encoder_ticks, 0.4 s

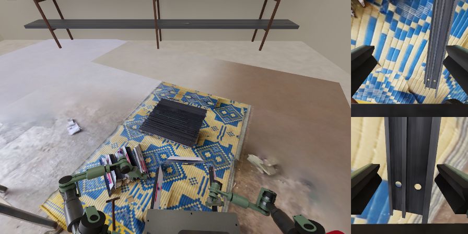R joints 135 -84 -146 -81 35 102 68, 317 -214 38, 9 -21 -97, -1 -98 21, 64. L joints 41 41 -22 -100 -74 66 -58, 439 390 182, 0 -19 -98, 0 -98 19, 74. Camera -43 76 1418, 70 3 -72, 4 -100 -1
3586,1096,385,1126,2446,3209,2826,64,2510,2510,1798,911,1202,2794,1385,74

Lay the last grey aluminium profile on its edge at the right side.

3591,1095,393,1111,2449,3230,2828,75,2509,2511,1795,921,1193,2789,1401,75
